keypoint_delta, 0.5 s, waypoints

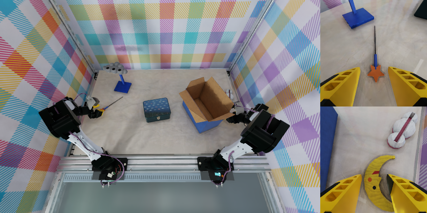R 465 823 415, -20 76 61, 94 -2 33, 53. L -436 817 469, 55 65 52, 68 1 -73, 60. Camera 850, -1 86 51, 100 2 0

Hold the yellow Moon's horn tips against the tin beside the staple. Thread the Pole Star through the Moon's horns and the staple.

R500516497490495497498498503 L502518497501502497495500504
